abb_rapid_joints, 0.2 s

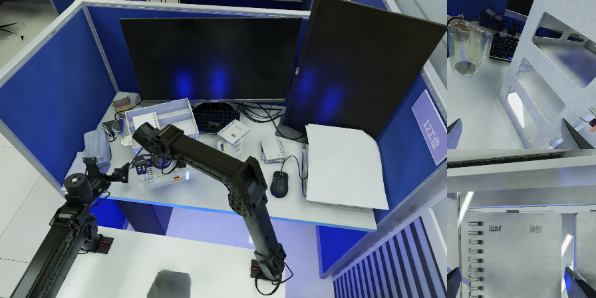R joints 64 111 107 -60 8 37, 229 103 175, 28 31 -91, 44 -88 -17, 87. L joints 1 2 3 -10 10 -18, 240 274 128, 96 -17 -22, -9 -93 36, 89. Camera -257 -193 929, 62 10 -78, 15 -99 0
T_ROB_R: MoveAbsJ [64.0,111.1,106.7,-60.2,8.3,37.4], vmax, fine, tool0;
T_ROB_R: g_MoveTo 86.9;
T_ROB_L: MoveAbsJ [1.4,1.9,2.7,-10.4,10.3,-18.3], vmax, fine, tool0;
T_ROB_L: g_MoveTo 88.6;

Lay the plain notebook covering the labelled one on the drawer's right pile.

T_ROB_R: g_MoveTo 88.6;
